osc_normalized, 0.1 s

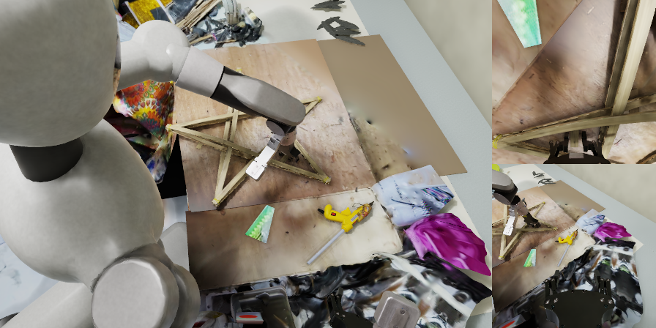R 252 -425 283, 74 31 -60, 39 -92 0, 69. L 510 -16 14, 19 4 -98, -19 98 0, 27. Camera 51 -349 911, 33 38 -87, 75 -66 0

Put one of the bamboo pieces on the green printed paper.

[0.000, 0.000, 0.000, 0.000, 0.000, 0.000, -1.00, -0.001, -0.001, -0.004, 0.000, 0.000, 0.000, 0.22]
